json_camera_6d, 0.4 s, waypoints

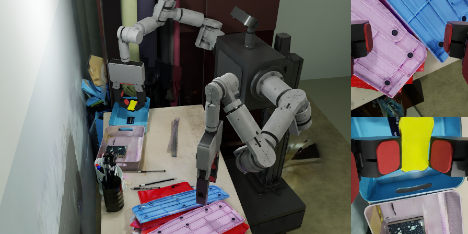R -243 -52 2096, 2 77 63, 97 13 -19, 8. L 123 285 1512, 0 82 58, 40 -53 75, 106. Camera 1261, 0 -83 -56
{"right": {"position": [-0.243, -0.052, 2.096], "rotation": [0.229, -0.621, 0.749, 0.973, 0.129, -0.190], "gripper": 0.008}, "left": {"position": [0.123, 0.285, 1.512], "rotation": [-0.918, -0.230, 0.324, 0.397, -0.527, 0.751], "gripper": 0.106}}

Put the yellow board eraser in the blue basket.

{"right": {"position": [-0.245, -0.020, 2.117], "rotation": [0.231, -0.618, 0.752, 0.973, 0.129, -0.193], "gripper": 0.002}, "left": {"position": [0.123, 0.285, 1.513], "rotation": [-0.917, -0.231, 0.325, 0.399, -0.527, 0.751], "gripper": 0.106}}
